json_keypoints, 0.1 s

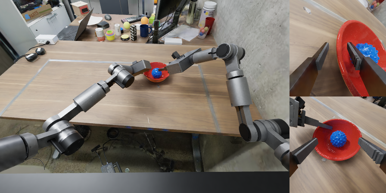R 738 -116 117, 57 51 -64, 67 -74 1, 78. L 793 -4 37, 68 -40 -61, -4 -86 51, 35. Base. Head 0 50. Camera 146 -2 575, 64 0 -77, -1 -100 0
{"right": {"points": [669.2, -177.0, 193.9, 704.7, -79.3, 116.4, 770.6, -152.0, 117.0]}, "left": {"points": [710.7, 43.9, 110.0, 791.6, -27.5, 50.8, 794.0, 19.6, 22.7]}, "base": [0.0, 0.0, 0.000], "head": [0.001, 0.880]}

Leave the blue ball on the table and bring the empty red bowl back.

{"right": {"points": [669.2, -177.0, 193.9, 704.3, -79.0, 116.3, 770.9, -152.3, 117.1]}, "left": {"points": [710.6, 43.9, 109.9, 791.6, -26.5, 50.0, 793.9, 18.9, 23.1]}}
